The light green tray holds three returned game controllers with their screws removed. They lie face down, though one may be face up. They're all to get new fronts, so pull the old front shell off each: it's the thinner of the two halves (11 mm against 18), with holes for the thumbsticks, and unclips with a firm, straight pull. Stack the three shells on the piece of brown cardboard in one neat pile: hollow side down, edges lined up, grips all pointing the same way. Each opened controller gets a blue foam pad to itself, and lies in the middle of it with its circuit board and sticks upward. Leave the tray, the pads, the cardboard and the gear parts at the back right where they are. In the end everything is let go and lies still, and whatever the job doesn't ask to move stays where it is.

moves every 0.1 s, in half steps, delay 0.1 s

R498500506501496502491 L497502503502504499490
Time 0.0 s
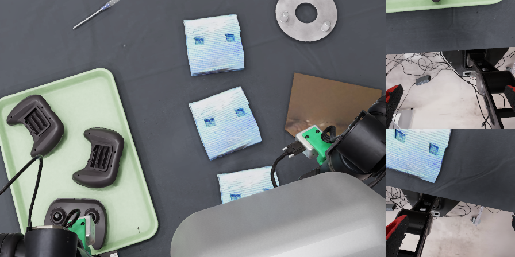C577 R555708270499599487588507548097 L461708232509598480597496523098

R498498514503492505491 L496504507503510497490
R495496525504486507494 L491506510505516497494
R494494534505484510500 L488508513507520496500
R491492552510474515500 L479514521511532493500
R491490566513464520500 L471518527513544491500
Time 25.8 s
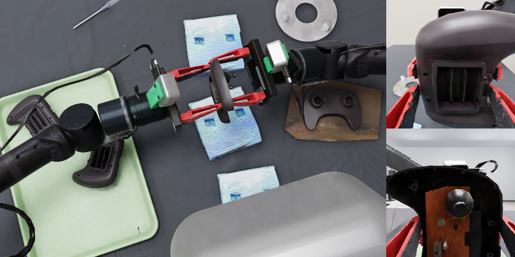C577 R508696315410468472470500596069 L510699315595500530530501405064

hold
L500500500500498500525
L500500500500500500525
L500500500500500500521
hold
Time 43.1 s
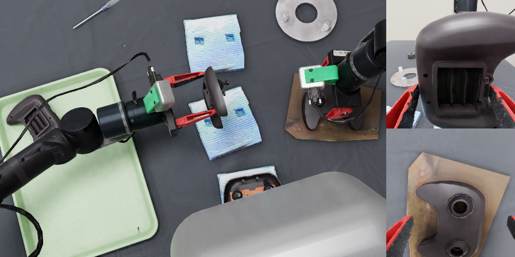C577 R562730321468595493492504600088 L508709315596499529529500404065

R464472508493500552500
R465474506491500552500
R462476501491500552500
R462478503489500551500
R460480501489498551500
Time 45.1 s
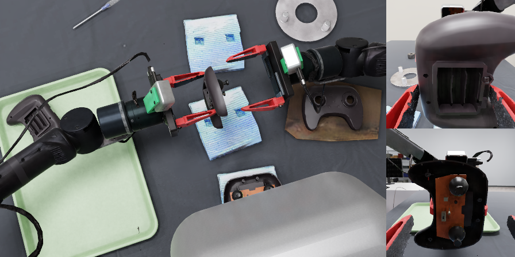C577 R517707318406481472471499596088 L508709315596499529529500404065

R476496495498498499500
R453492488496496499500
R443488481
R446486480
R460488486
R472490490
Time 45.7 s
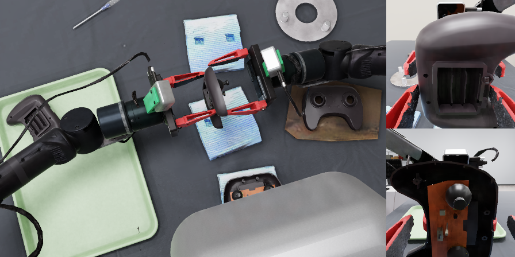C577 R508706316406481471470501596088 L508709315596499529529500404065

R485494494
R492496498
R496496499
R496498499
R496498499500500500460
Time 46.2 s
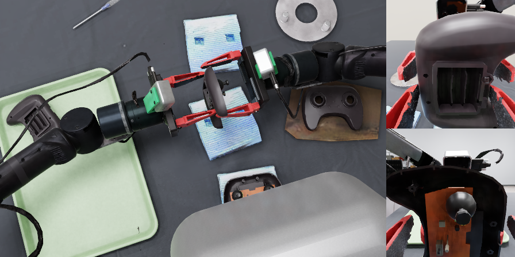C577 R506706315406481471470501595088 L508709315596499529529500404065

R498498499500500500460
R498498499500500500460
R498498499502500501460
R498498499502500501460
R499498498500500500460
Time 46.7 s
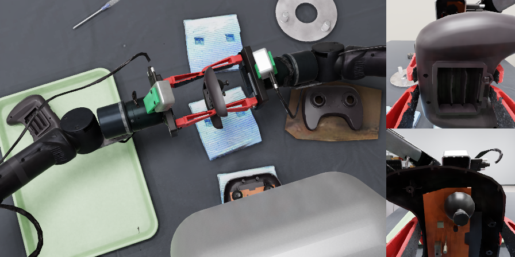C577 R506706315406481471470501596069 L508709315596499528528500404065

L500500500500500500524
L499502502500500500524
L499500502500500500520
hold
hold
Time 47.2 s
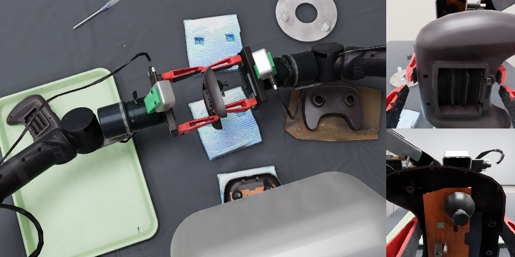C577 R505706315406481471470501596069 L508709315596499528528500404087

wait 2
L477500493
L456500487
R500504506501500496490 L415506483505502512500
R501508511503500490490 L389510480508506521500
R501514519506502481490 L381512487517512534500
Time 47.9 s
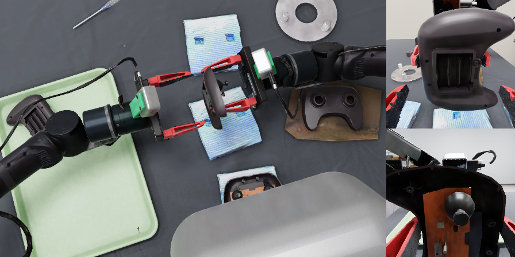C577 R505706315406484471470502595069 L497709311597504524524504403087

R502516528508502473490 L384514497522516544500
R504522543513504462490 L391514503525518549500
R504528556516504453490 L393512502525520549500
R505528562519504449490 L394512500525520549500
R504526564520504447490 L395512502526520547500
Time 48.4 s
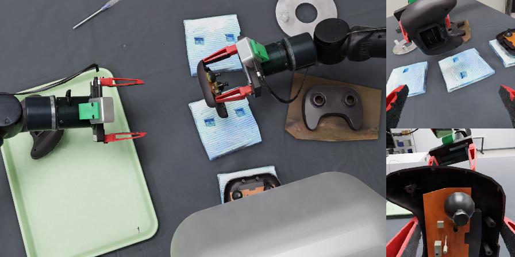C577 R505715324406521472473507596069 L472714309591539511499529404087

R502524565520504447490 L395510502524518547500
R497524566522504448490 L396512500525518549500
R493524560522502448490 L394510498525520549500
R491524558520500447490 L394510498524522547500
R489524557518500447490 L396510498524520547500
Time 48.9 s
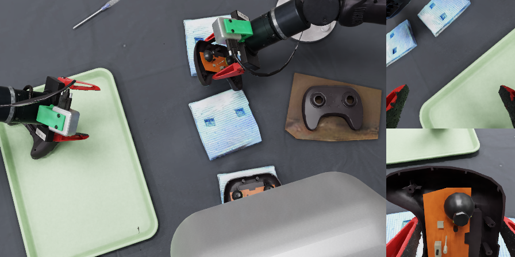C577 R508725339428567482481506598069 L448719308570572507466541415087

R487526559516500446490 L396512498524520547500
R483526556516500446490 L395510494524520547500
R480528553516500446490 L397512495523520549500
R478536548515500450490 L404518494524520547500
R477548543512500452490 L409524496523520542500
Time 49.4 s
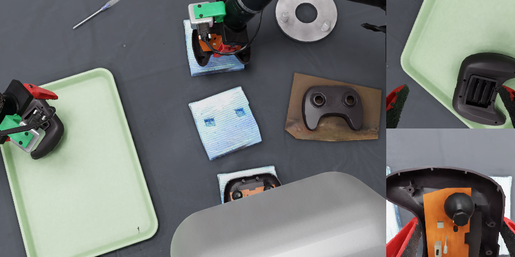C577 R510734354468594494486502599069 L423723308536592515435536433087

R478556525508500467490 L444538500513512527500
R474560503505498483490 L476552503506504514500
R482548490500498494490 L499540502
R494532492 L504518499
R501516496
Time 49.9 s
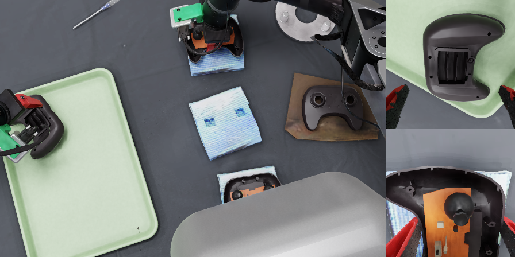C577 R507744358483599497486501599069 L416730308525595519427531440087

R501508502
R501508502
R500508500
R500506500502500499520
R500504500502500499520
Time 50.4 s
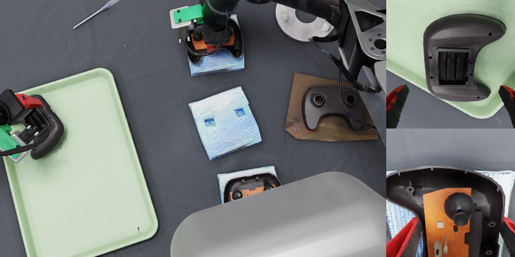C577 R507745358483599497487500599070 L416730309525595519426531440087

R502504501500498500517
R502504501
hold
hold
hold
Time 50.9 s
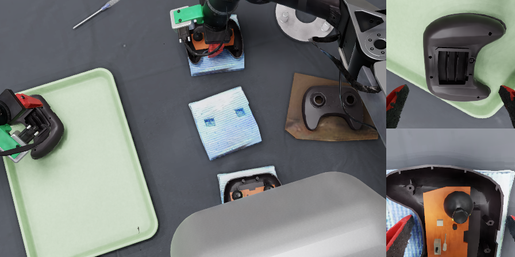C577 R507745358484599498486500599087 L416730309525595519426531440087

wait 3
R502486501 L508520509500502500500
R504474501 L514540515501506498500
R508454502 L521552513
R518440510 L521552506
R521442515 L516538503
R519452514 L510528501
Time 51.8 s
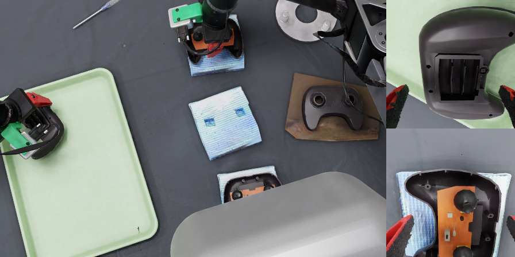C577 R507737357483598497485501599087 L419740312526595519425532442087

R514472510 L506514502
R510486507 L502508499
R507494504 L501504498
R508498502 L501504498
R508496502 L501504498500500500460
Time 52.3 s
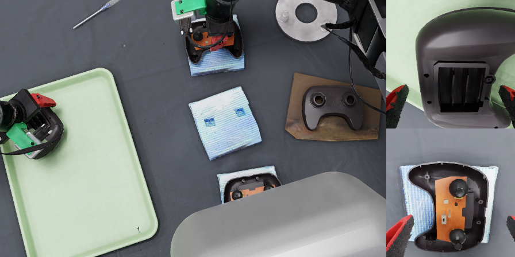C577 R508734358483598497485500599087 L419741312526595519425532442087

R508496502 L501504498500500500460
R505496504 L501502498500500500460
R501498502 L501502498500500500460
L501502498500500500460
L501502498500500500460
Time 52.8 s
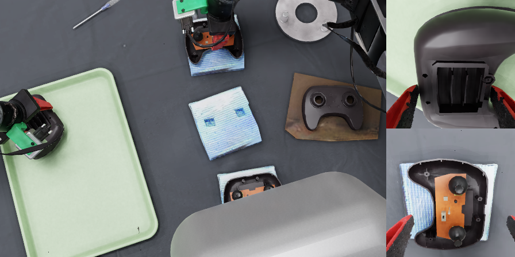C577 R509734358483599497485500599087 L419741312526595520425532442067

hold
R503498497501500504500 L501478498
R505496491499500510500 L502454499498498499490
R513492483496500520500 L535432500491492483490
R523490480494500527500 L562418510488484469490
R534486468491498539500 L588436512482480461490
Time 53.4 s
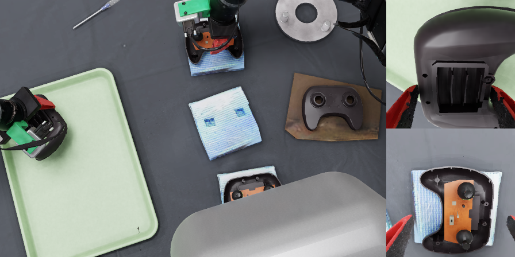C577 R508731354471595495484500599087 L425733311535592516433536435067

R544484463488498548500 L605460510478480456490
R554486458485500552500 L614472511477480451490
R560488459485502552500 L612476510477480451490
R557488456485500552500 L611480506474478453490
R555490454485500552500 L613480506474478453490
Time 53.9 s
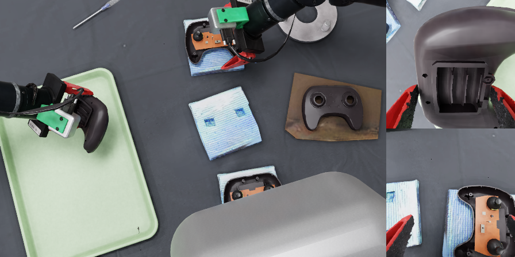C577 R514724342431570482476502597087 L452725313567573508465542417067

R552490453483502551500 L613478506477480451490
R550492452481502551500 L612478504475478451490
R548492452481502551500 L612478504475478451490
R544494449481500549500 L612478502475480451490
R537496446482498547500 L615478501475480451490
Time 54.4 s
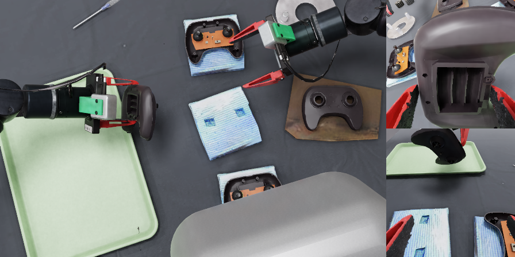C577 R522717329408526473472501596087 L477720315590541513500531405067

R527496445482498547500 L616478501475480451490
R499502456486500531500 L611478500477482451490
R474510461489500516500 L609478497476482453490
R468506474496498507500 L587484497481486465490
R470502481 L566486495487492473490
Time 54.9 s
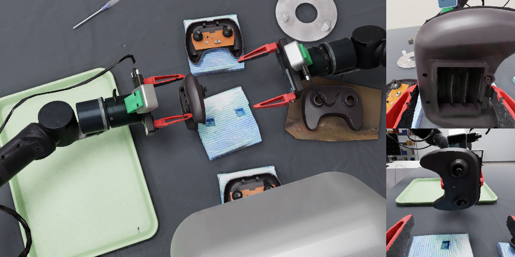C577 R522715320404500470470502595087 L502716316596509526526506404067

R482502490 L542486498491496481490
R487502494 L534488500494498486490
R491502495 L521490500498500493490
R493502496 L511492499
R495502496 L504490499
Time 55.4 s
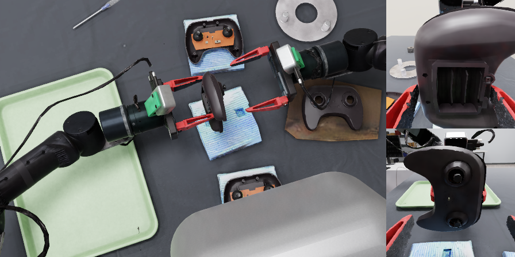C577 R520715320405500470470502595087 L508716316596501529529500404067

R495502496 L504490501
R495502496 L502492501
R497502497 L502492501
L502492501
L501494502
hold
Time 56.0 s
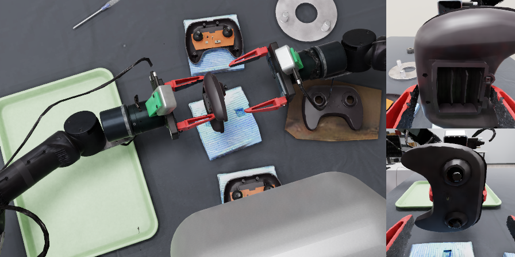C577 R520715319405500470470502595087 L508715315596501529529500404067

hold
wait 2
R483498495501502502500
R468496488503504503500
R458496481
R455498482
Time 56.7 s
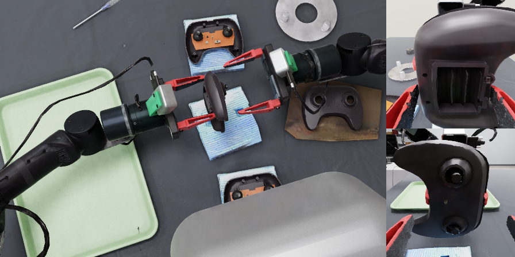C577 R516715318404500472472500596087 L508714315596500528528500404067

R464498487
R474496490
R487498496
R494498500
R498498501
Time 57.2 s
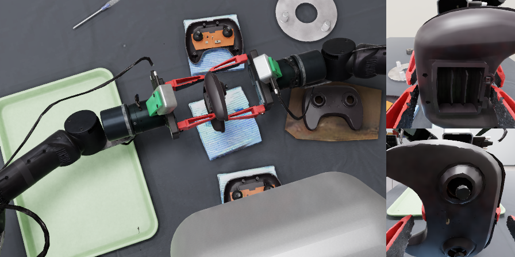C577 R509715316404499471471500596087 L508714315596500528528500404067

R499500502
R499500502500502500460
R499498502500502500460
R500498500500500500460
R500500500500500500460
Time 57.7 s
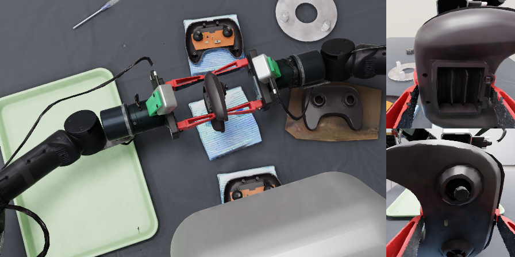C577 R509715316404499472472500596068 L508714315596500528528500404067

R500500500500500500460
R500500500500500500460
R512500503
R521500506
R531500509
R538502511
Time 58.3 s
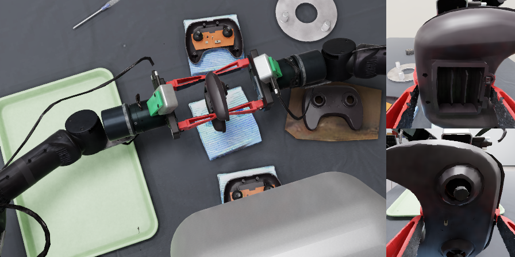C577 R510715316404499472472500596068 L509714315596500528528500404067

R547502516 L494502500
R558506521 L489504501
R551508524 L484508504
R535510523501506496490 L486508506
R512504508 L505500497
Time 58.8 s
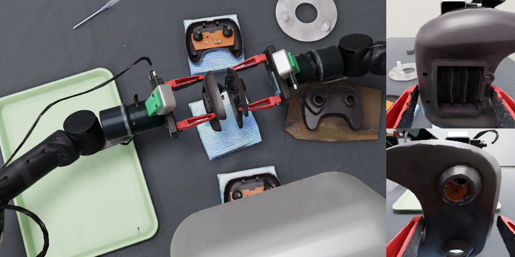C577 R518715318404499472472500596068 L507715316596501529529500404066

R504502501 L514494494
L514494494
L509496497
L504498499
hold
